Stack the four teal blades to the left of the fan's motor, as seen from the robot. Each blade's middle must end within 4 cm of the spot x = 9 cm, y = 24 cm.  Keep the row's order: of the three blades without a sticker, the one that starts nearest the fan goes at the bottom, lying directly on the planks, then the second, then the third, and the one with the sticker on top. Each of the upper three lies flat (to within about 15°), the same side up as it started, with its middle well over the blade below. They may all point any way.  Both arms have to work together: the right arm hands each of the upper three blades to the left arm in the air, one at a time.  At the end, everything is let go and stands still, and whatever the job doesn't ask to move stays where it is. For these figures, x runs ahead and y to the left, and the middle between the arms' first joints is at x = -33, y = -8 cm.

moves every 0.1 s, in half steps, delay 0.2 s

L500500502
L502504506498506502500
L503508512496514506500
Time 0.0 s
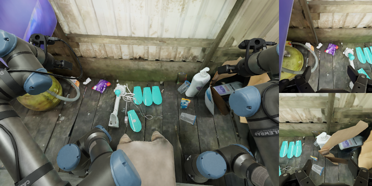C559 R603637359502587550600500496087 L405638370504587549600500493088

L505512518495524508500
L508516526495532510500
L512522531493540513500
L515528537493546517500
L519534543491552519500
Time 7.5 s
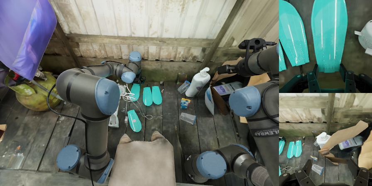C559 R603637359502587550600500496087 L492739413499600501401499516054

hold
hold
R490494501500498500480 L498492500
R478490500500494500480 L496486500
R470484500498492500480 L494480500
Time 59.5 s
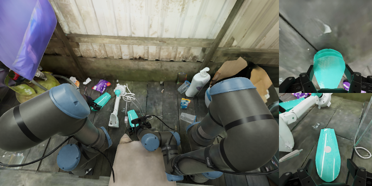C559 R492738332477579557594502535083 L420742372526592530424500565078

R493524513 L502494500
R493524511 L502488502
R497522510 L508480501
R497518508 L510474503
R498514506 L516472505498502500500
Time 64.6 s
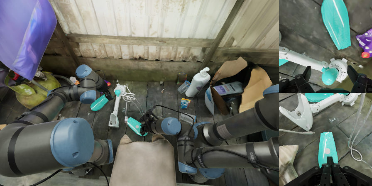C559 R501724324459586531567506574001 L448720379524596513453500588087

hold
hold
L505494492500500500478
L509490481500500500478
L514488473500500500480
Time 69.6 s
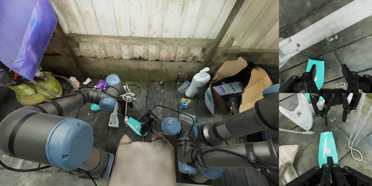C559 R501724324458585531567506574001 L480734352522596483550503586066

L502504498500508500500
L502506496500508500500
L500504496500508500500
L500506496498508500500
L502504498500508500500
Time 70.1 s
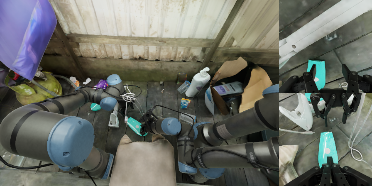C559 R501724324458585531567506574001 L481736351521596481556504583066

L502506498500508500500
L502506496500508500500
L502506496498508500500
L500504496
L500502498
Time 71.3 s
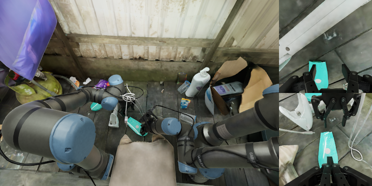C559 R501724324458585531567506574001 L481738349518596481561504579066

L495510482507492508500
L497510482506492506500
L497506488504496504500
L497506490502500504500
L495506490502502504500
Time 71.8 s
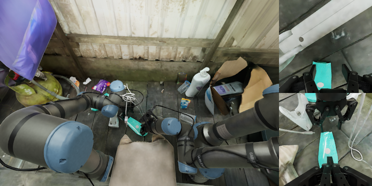C559 R501724324458585531567506574001 L480740345515598486556503583066

L495508488504500504500
L495508490504500504500
L497506492504502504500
L497508492502504504500
L497506492
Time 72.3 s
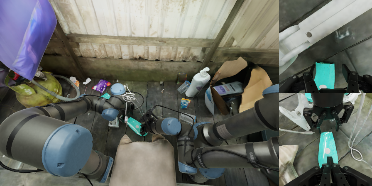C559 R501724324458585531567506574001 L479741343512599489557503582066

L498508494500502502500
L500506494
L500508494502502502500
L500506494
L500508494
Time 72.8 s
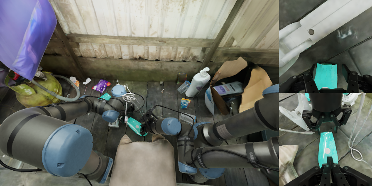C559 R501724324458585531567506574001 L479743342510599489558503581066

L500504496
L500506496
L500504498
L500506498
L500506498
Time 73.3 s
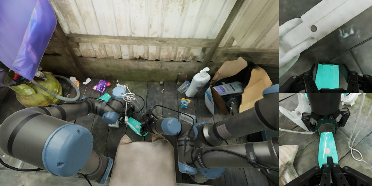C559 R501724324458585531567506574001 L479744341509599490558503581066

L500506498
L500506498
L500506498
L502506498
L502506498
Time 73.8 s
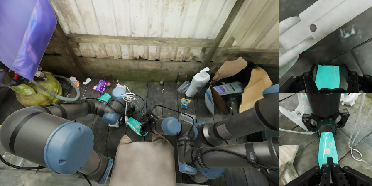C559 R501724324458585531567506574001 L479745341509599490558503581066

L502506498
L500504498
hold
hold
hold
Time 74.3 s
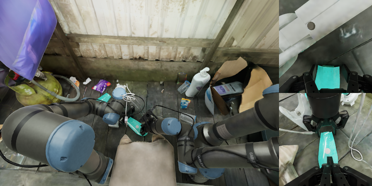C559 R501724324458585531567506574001 L479746341509599490558503581066

hold
L498504496
L498506496
L498504496
L500500500
L500500500
L500496498
L498508500
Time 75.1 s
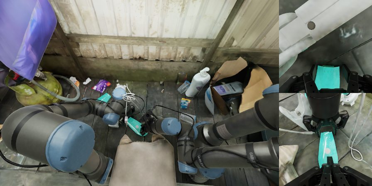C559 R501724324458585531567506574001 L479746341509599490558502581066

L498508502
L498506502
L498504496
L498510498
L498508498
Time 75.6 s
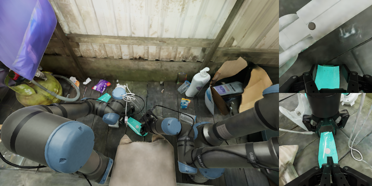C559 R501724324458585531567506574001 L479746341509599490558502581066

L498506496
L498508496
L496506494
L498508496
L496504494
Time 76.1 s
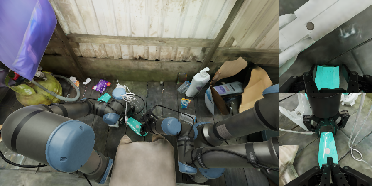C559 R501724324458585531567506574001 L479746341510599491558502581066

L498508496
L496506494
L495508492
L498504494
L498510496
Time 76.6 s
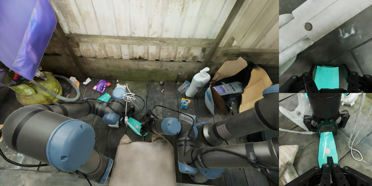C559 R501724324458585531567506574001 L479746341510599491558502581066

L498508496
L496506494
L498508496
L496506494
L498508496
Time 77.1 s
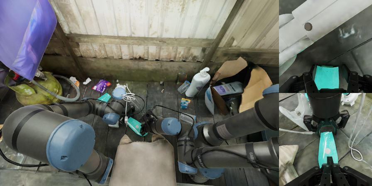C559 R501724324458585531567506574001 L479746341510599491558502581066

L496504494
L498508496
L498506496
L498504494
L498510496
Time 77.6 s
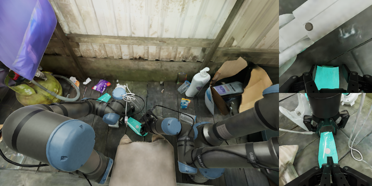C559 R501724324458585531567506574001 L479746341510599491558502581066

L498508498
L498504494
L498508496
L496504494
L498508496
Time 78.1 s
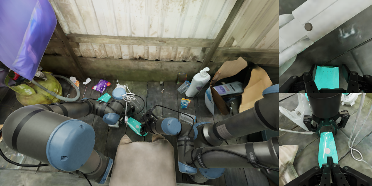C559 R501724324458585531567506574001 L479746341510599491558502581066

L498506494
L498508498
L498506496
L498508498
L498504494
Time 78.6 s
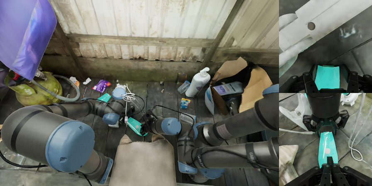C559 R501724324458585531567506574001 L479746341510599491558502581066

L498508494
L498508496
L498506494
L498506496
L498506496
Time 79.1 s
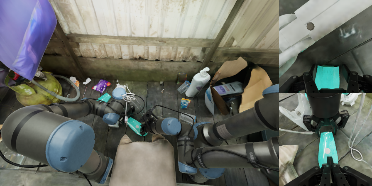C559 R501724324458585531567506574001 L479746341509599490558502581066

L498508496
L498504494
L498510496
L498508496
L498504494
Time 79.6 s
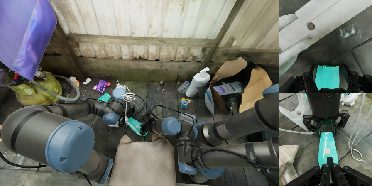C559 R501724324458585531567506574001 L479746341510599491558502581066

L498508498
L498506496
L498508498
L498506496
L495508492
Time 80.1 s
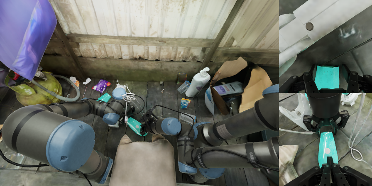C559 R501724324458585531567506574001 L479746341510599491558502581066

L498504494
L498508496
L498506494
L498508498
L498504494
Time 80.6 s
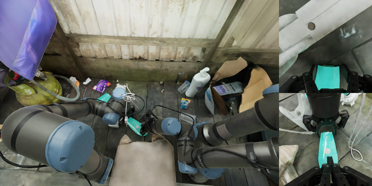C559 R501724324458585531567506574001 L479746341510599490558502581066

L498508496
L498506496
L498504494
L495510490
L495510488
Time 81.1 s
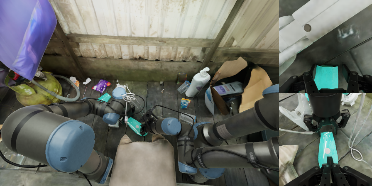C559 R501724324458585531567506574001 L479746342510599491558501581066

L498504494
L498510496
L496504494
L495510490
L495510488
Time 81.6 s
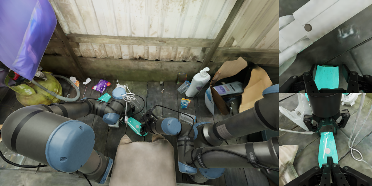C559 R501724324458585531567506574001 L479746342510599492558501581066

L498504494
L498510496
L496504494
L495510490
L495510488
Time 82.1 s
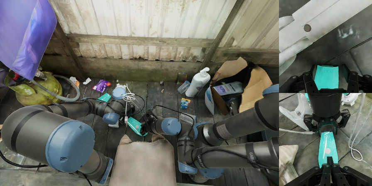C559 R501724324458585531567506574001 L479746342510599491558501581066

L498504494
L498510496
L498508496
L498504494
L498508496
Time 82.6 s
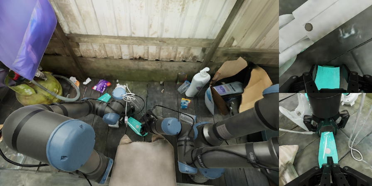C559 R501724324458585531567506574001 L479746341510599491558502581066

L498508496
L498504494
L498510498
L498504494
L495510490
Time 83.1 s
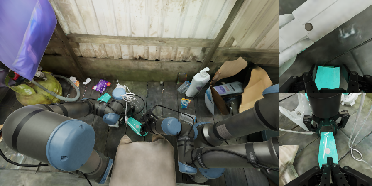C559 R501724324458585531567506574001 L479746342510599491558502581066

L495510488
L498504494
L498508496
L498504494
L498506496
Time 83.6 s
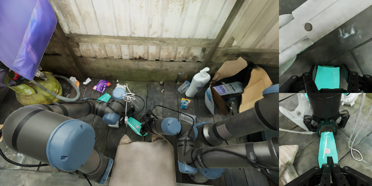C559 R501724324458585531567506574001 L479746341510599491558502581066

L498506496
L498506494
L498506496
L498506494
L498508498
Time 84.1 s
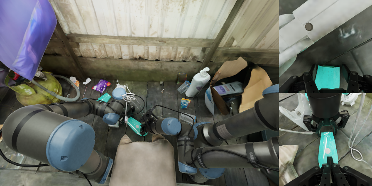C559 R501724324458585531567506574001 L479746341509599490558502581066

L498504496
L498510498
L498508498
L498506496
L498508498
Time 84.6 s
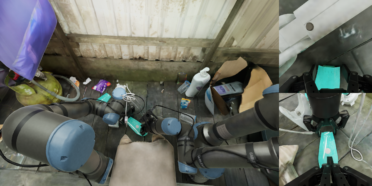C559 R501724324458585531567506574001 L479746341509599490558502581066

L498504494
L498510496
L498508496
L498504494
L498508494
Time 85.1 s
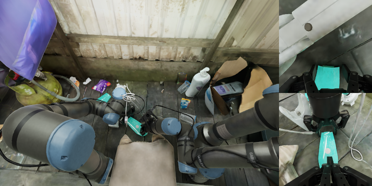C559 R501724324458585531567506574001 L479746341510599491558502581066

L498508496
L498506496
L498508496
L496506494
L498508496
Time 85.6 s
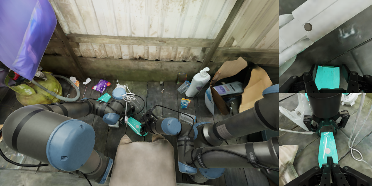C559 R501724324458585531567506574001 L479746341510599491558502581066

L496504494
L498508496
L498504494
L498508496
L498506496
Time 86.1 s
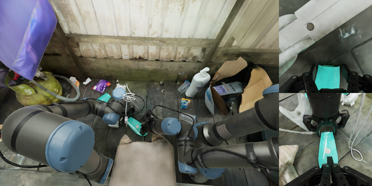C559 R501724324458585531567506574001 L479746341510599491558502581066

L498506494
L498508496
L498506494
L498508498
L496504494
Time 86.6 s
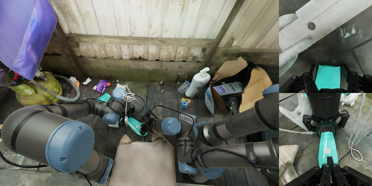C559 R501724324458585531567506574001 L479746341510599491558502581066

L495510490
L495508488
L498504494
L498512496
L498510496
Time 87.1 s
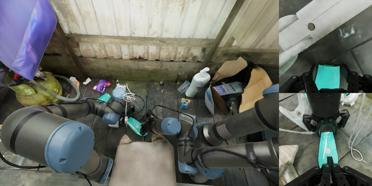C559 R501724324458585531567506574001 L479746341510599491558502581066

L498506494
L498508496
L496504494
L498510494
L498508496
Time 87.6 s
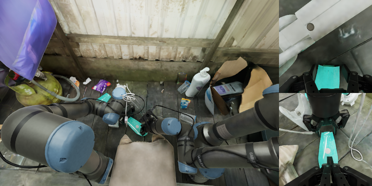C559 R501724324458585531567506574001 L479746341510599491558502581066

L498506496
L495508492
L497506492
L498508494
L498504494
